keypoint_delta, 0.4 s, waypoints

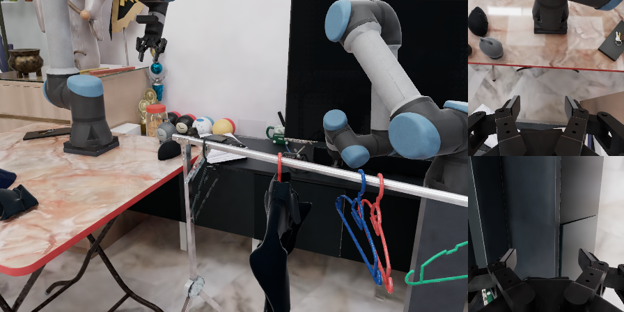R 401 569 1520, 26 77 59, -31 64 -70, 80. L -363 211 1847, -17 88 -45, -94 0 35, 58. Camera 1229, 0 33 94, 100 0 0

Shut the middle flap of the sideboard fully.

R496486491499502498502496505 L500500500496500502504500499
